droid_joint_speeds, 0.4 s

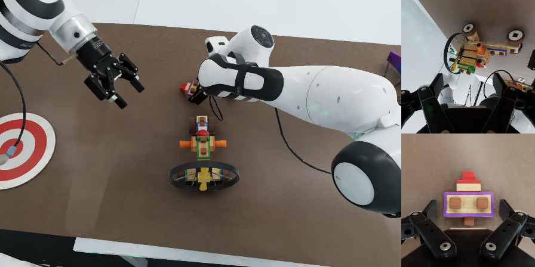R joints 25 42 11 -87 28 151 -65, 625 98 20, 11 52 -85, 98 -21 0, 86. L joints -18 3 13 -113 -44 82 -74, 436 224 220, -45 -68 -58, 89 -28 -36, 80. Camera -7 8 859, 49 6 -87, 10 -99 -1

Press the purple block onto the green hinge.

[0.02, 0.00, -0.02, 0.02, 0.00, -0.02, 0.01, 0.50, 0.00, 0.00, 0.00, 0.00, 0.00, 0.00, 0.00, 0.09]
